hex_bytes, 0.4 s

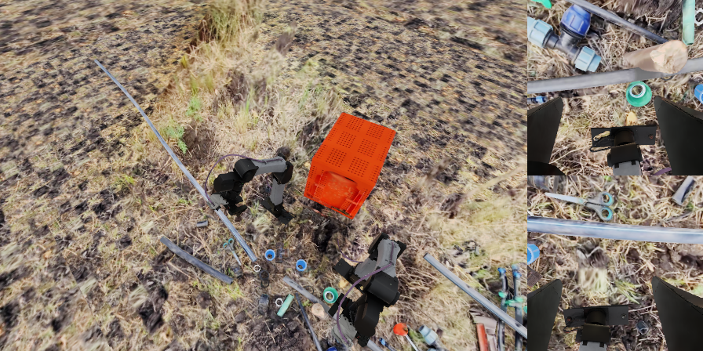R -150 1011 551, -37 87 -33, -70 -2 72, 87. L 294 1020 104, -35 88 -32, -69 -1 72, 87. Camera 1324, 0 81 59, 100 0 0

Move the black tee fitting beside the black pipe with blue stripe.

6FC69D8977C077C908000800800800800800800000
